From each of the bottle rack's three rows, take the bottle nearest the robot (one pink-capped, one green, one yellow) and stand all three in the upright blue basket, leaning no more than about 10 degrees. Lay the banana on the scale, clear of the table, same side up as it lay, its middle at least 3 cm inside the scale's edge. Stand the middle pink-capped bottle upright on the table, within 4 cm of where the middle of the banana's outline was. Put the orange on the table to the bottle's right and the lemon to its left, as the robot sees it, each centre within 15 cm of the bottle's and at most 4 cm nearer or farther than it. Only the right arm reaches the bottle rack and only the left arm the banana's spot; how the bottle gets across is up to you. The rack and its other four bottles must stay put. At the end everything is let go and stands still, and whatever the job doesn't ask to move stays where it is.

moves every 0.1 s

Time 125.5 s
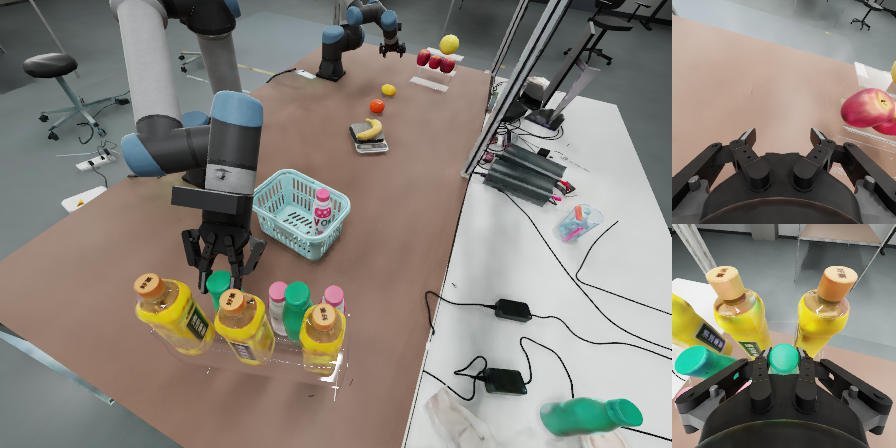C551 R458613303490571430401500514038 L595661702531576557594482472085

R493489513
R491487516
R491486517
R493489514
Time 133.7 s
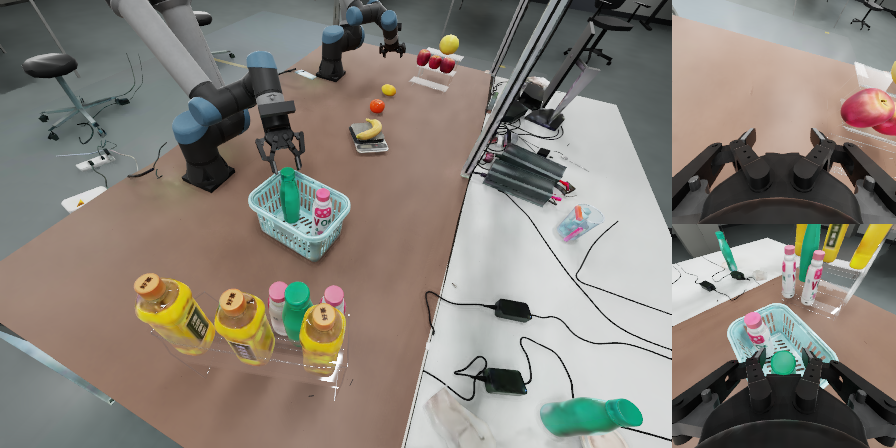C551 R474635407527571435407500462056 L595661702531576557594482472085

hold
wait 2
R502498495500501500500
R505490480500504500500
R509477457500508500500
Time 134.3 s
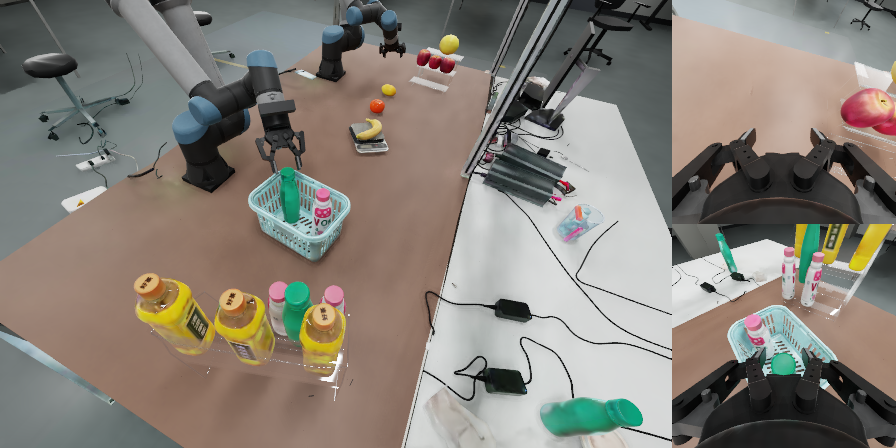C551 R475634405526571434407500463056 L595661702531576557594482472085

R512462429500513500500
R512448400500518500500
R506436373500522500500
R502448395500519500500
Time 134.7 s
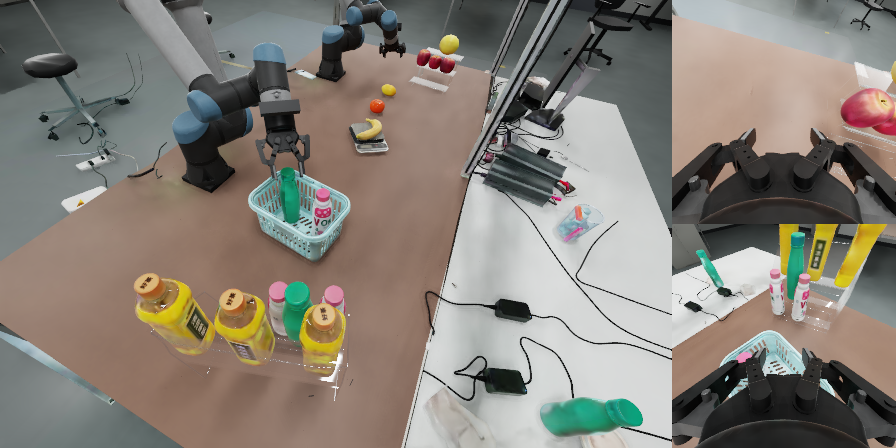C551 R478625388519571432404500473056 L595661702531576557594482472085

R492443379500521500500
R480439366500523500500
R480451391500519500500
R467446377500521500500
